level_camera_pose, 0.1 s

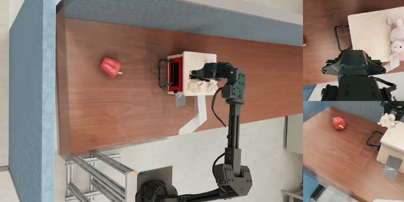R 574 608 36, 1 100 1, 99 -1 -14, 25. Camera 762, 55 83 -5, 83 -55 0
R644652259501600501599499486025

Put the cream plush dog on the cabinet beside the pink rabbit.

R649654262501600500599499488000
